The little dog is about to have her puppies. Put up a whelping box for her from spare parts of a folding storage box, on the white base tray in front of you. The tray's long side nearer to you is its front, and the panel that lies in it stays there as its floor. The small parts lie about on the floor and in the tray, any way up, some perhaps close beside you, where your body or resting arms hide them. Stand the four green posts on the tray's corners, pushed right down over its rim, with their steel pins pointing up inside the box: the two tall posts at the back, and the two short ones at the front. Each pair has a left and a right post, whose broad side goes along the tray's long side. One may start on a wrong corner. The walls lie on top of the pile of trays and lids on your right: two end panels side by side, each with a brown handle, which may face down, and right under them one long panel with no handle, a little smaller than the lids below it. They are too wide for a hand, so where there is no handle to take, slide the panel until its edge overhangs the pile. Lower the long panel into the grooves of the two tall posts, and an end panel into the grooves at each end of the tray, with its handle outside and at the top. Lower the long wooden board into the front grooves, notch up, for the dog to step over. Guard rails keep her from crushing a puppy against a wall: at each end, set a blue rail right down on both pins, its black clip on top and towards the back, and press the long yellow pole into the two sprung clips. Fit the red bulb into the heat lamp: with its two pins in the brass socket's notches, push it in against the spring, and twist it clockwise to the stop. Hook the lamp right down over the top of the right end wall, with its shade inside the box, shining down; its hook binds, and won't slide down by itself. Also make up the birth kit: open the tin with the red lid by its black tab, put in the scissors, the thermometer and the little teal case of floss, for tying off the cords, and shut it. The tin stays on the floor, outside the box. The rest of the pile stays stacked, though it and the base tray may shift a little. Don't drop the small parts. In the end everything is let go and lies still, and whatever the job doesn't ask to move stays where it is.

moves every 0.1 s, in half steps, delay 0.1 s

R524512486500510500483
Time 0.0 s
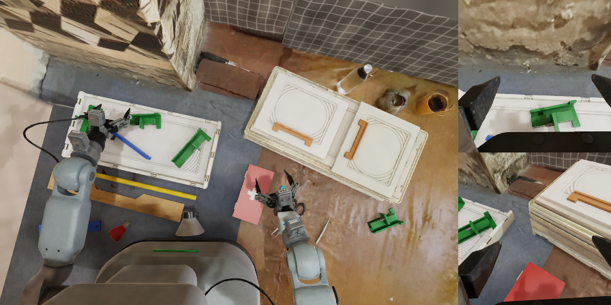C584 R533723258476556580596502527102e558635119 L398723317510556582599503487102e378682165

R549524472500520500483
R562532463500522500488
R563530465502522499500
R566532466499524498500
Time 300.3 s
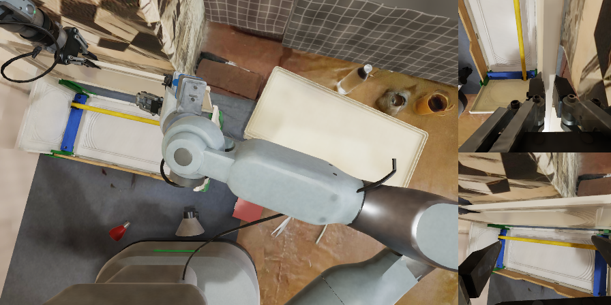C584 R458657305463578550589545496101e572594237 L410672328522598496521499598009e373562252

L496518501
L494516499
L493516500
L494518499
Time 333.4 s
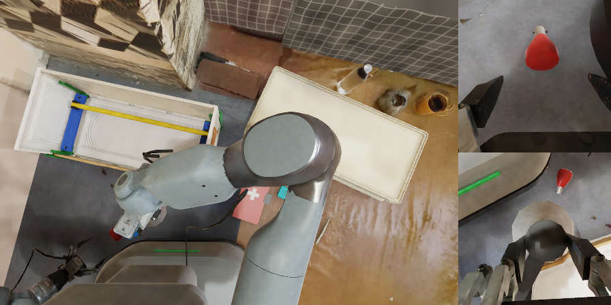C584 R432707223473592472411487544046e527589264 L370764183545577545568503427096e322631196

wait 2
L516522513500498500500
L527540525499496498500
L528534524
L516528516e501510483
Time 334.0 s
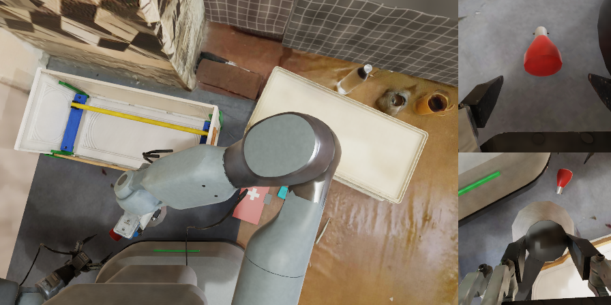C584 R432707223473592472411487544046e527589264 L373769186545577546569502428096e324635198

L515528512e498506475
L509524518
L511520512500498500500
L506512506
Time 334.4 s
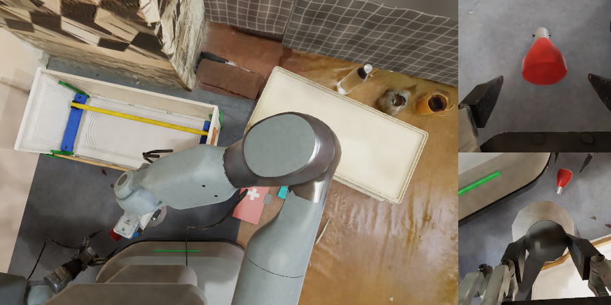C584 R432707223473592472411487544046e527589264 L376775189545577546570502428096e325637196

L505510504e495498482
L503510505e492496477
L503510508
L504512507
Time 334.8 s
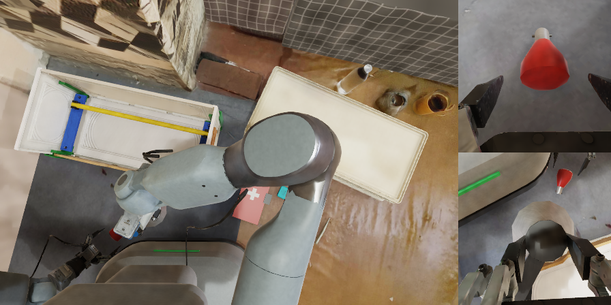C584 R432707223473592472411487544046e527589264 L377777190545577546570502429096e325638194

L506512506
L505510504e497500485
L503504501500500500460e493496483
L497500502500500500460
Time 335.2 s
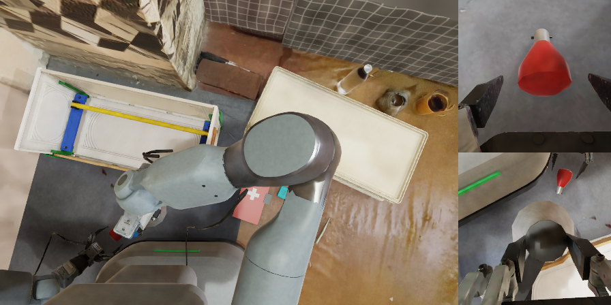C584 R432707223473592472411487544046e527589264 L379779191545577546570502428091e325639193

L497500499500502500460
L498500501500500500460
L498500501500500500460
L498500501500500500460
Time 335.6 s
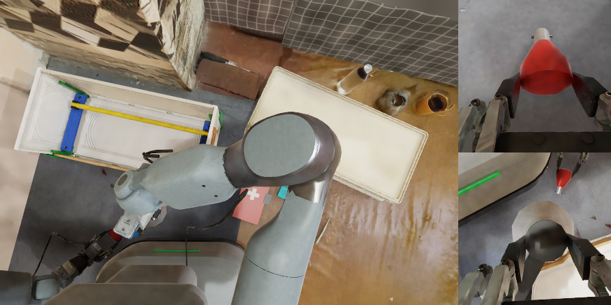C584 R432707223473592472411487544046e527589264 L379779191545577545570501428056e325639192

L498500501500500500460
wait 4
R516470520494512494490 L501464502
R529438540488526486490 L502426503
R531426561488532486490 L521416520503500493490
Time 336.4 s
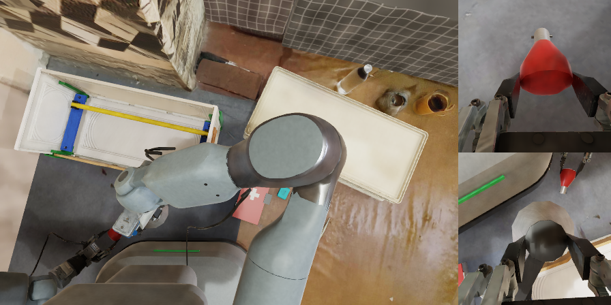C584 R435703224475592469413493550046e529587263 L377774192545577545569502428056e323635191

R530428559489532488490 L543422539507502488490e474434476
R532432558488532489490 L553430561510504486490e480448477
R529432555486532490490 L554434574512504485490
R529438558486534490490 L562436581512506482490
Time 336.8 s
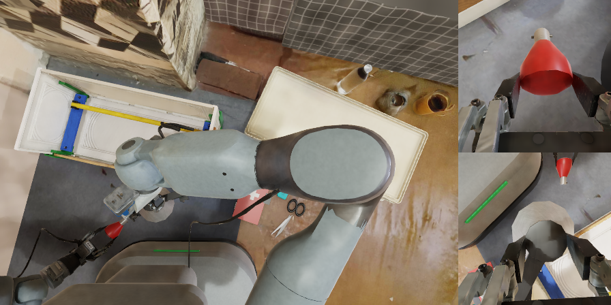C584 R442689234476591465427507568046e540579258 L384760200551572548568501426056e318622187

R528440556486534490490 L559436581512506482490
R522452548488528493490 L551444569512506485490
R518462541491524497490 L544452559511504488490
R517466537488524496490e514470481 L542456552509504489490
